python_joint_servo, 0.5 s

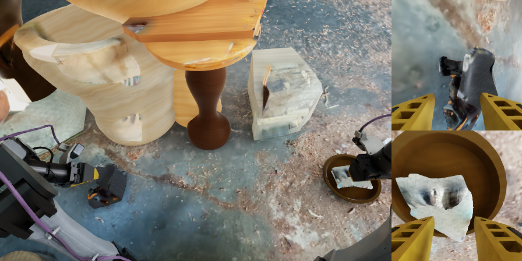R joints -35 107 75 -59 0 -41, 274 -418 59, -1 2 -100, 11 -99 -2, 43. L joints 52 119 83 -73 30 52, 258 423 55, 22 -53 -82, 1 -84 54, 49. Camera -4 13 712, 56 9 -82, 5 -100 -8
right.servo_j([-0.604, 1.871, 1.312, -1.030, -0.003, -0.710])
right.gripper.move(0.043)
left.servo_j([0.899, 2.079, 1.449, -1.266, 0.526, 0.912])
left.gripper.move(0.049)

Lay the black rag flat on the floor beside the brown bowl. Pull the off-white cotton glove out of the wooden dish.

right.servo_j([-0.607, 1.876, 1.278, -0.986, -0.004, -0.715])
right.gripper.move(0.042)
left.servo_j([0.882, 2.081, 1.444, -1.264, 0.582, 0.888])
left.gripper.move(0.048)
